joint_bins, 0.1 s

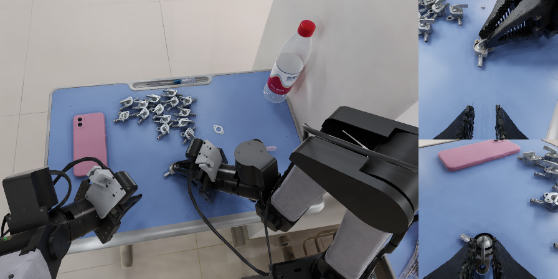R joints 33 110 16 71 -25 -10, 264 25 28, 47 80 -37, 86 -51 0, 15. L joints 8 61 14 -13 49 52, 209 125 54, 41 -72 -56, -86 -50 1, 20. Camera 32 56 634, 43 -16 -89, -18 -98 9

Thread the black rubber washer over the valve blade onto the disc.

128 129 128 129 128 128 33 128 128 128 128 128 128 54
